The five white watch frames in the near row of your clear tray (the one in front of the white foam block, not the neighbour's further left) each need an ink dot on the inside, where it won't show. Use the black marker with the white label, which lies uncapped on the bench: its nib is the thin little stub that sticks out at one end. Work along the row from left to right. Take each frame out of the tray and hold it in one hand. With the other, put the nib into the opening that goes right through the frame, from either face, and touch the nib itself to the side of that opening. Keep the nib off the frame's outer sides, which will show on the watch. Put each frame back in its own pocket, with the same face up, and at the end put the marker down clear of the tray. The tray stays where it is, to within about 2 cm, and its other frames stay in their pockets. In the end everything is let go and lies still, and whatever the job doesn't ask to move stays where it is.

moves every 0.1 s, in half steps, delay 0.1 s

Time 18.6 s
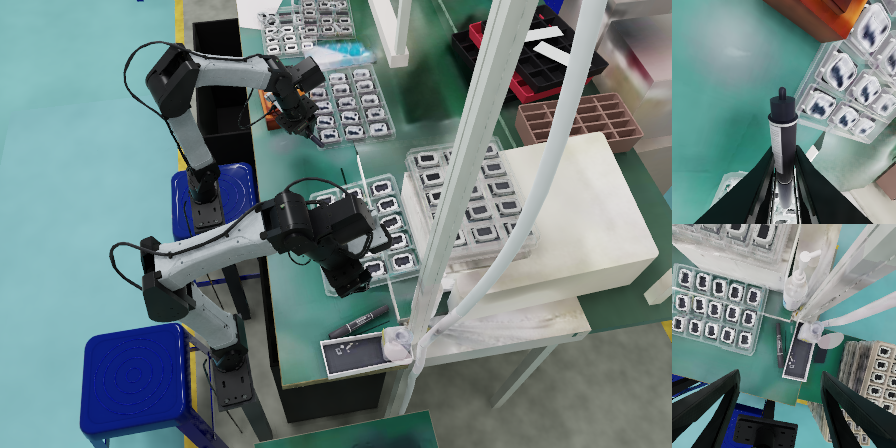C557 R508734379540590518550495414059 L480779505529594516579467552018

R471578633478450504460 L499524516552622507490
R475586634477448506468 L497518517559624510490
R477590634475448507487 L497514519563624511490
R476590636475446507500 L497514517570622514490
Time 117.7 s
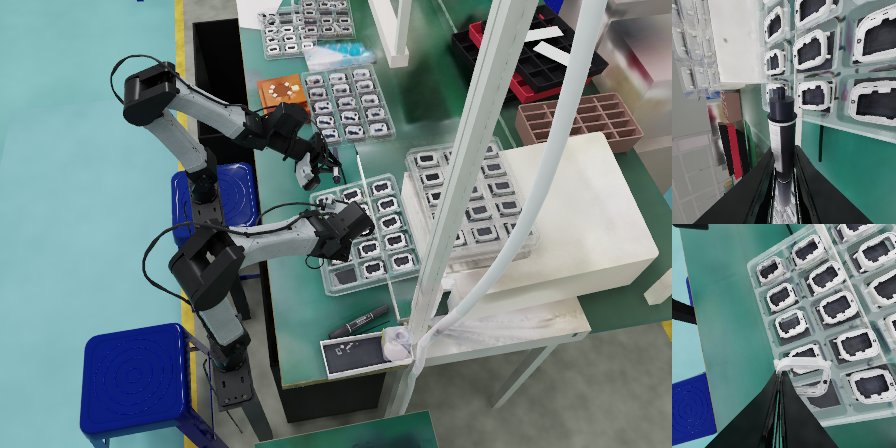C557 R493777420493580560596522482004 L499778472582557497443581487019

R455412545551520566498 L501500482500506500490
R463424533540512554497 L503500461500512500490
R475442521529506535497 L503500424500524500490
R482456513520502521498 L500500398500532500490
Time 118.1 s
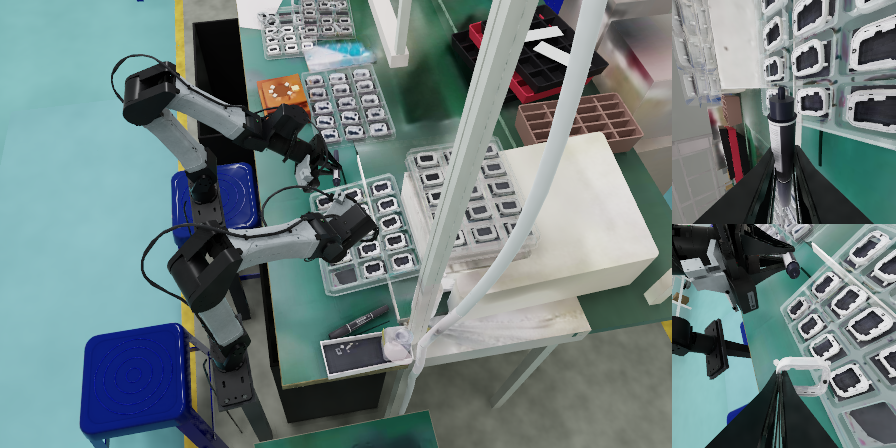C557 R488769425479563575583552479004 L500778467582557492443581491019

R490480510512498508498 L492500379500538500490
R493496507504494501498 L485500373500542500490
R493504505500494498498 L483500395500534500490
R495510505500494498498 L484500422500526500490
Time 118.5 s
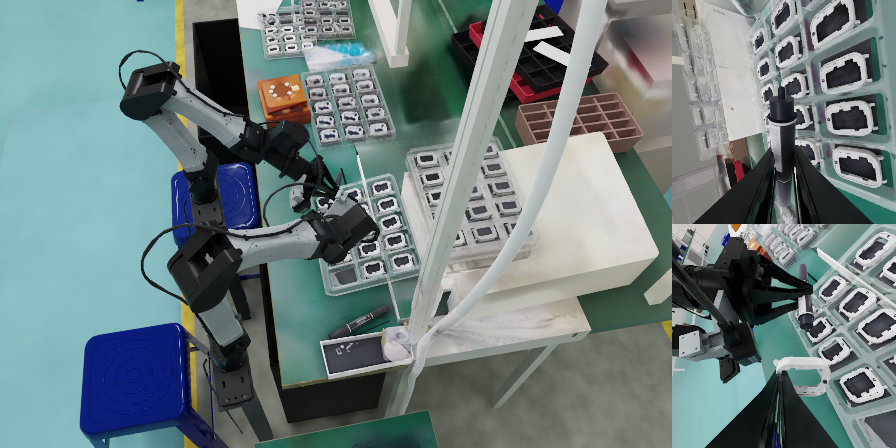C557 R488768426478561576581555480004 L498778447578557473442581504019

R495512505498494498498 L490500457500514500490
R493512505498492498498 L494500479500508500490
R493508505500492498498 L499500496
R495504505502492498498 L501500504500500500490
